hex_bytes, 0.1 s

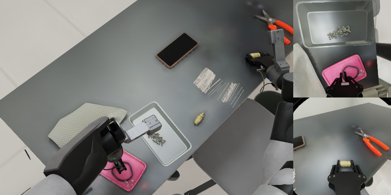R 403 951 646, -13 57 81, 99 0 15, 42. L -92 955 240, 0 100 1, 56 1 -83, 7. Camera 965, 0 90 44, 100 0 0

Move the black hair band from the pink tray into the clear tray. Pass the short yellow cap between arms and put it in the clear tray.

8048177FB7ED80280BFFF7FA7EC7EB8117F37FFFFF
